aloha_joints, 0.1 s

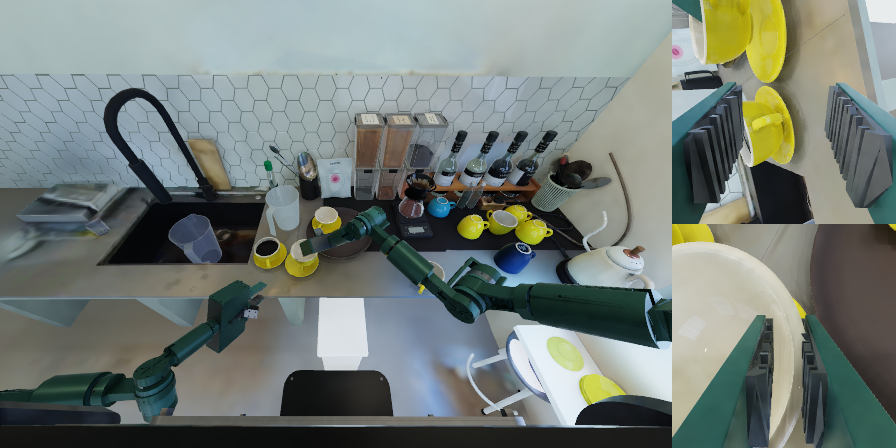R joints -54 104 68 -58 7 60 14, 534 82 80, 39 44 -81, 49 -85 -22, 11. L joints 86 61 -22 -116 40 65 15, 356 233 98, 76 -36 -54, -50 23 -84, 39. Torso joints 13. Base. Camera 62 0 747, 66 0 -75, 0 -100 0
[1.504, 1.059, -0.376, -2.026, 0.694, 1.138, 0.270, 0.48, -0.947, 1.819, 1.192, -1.016, 0.123, 1.046, 0.248, 0.14, 0.013, 0.000, 0.000, 0.000]

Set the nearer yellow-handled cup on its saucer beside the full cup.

[1.516, 1.067, -0.393, -2.023, 0.696, 1.128, 0.287, 0.50, -0.903, 1.840, 1.174, -0.896, 0.126, 0.969, 0.264, 0.00, 0.013, 0.000, 0.000, 0.001]
